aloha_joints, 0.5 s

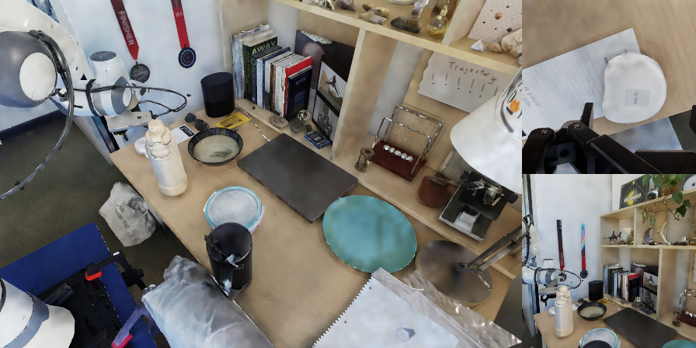R joints 25 36 21 -110 -16 152 -16, 467 482 61, 7 17 -98, -93 36 -1, 88. Camera 273 -454 744, 44 53 -72, 77 -64 0
[0.430, 0.621, 0.361, -1.916, -0.276, 2.647, -0.277, 1.00]

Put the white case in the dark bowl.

[0.474, 0.725, 0.314, -1.864, -0.285, 2.686, -0.258, 0.95]
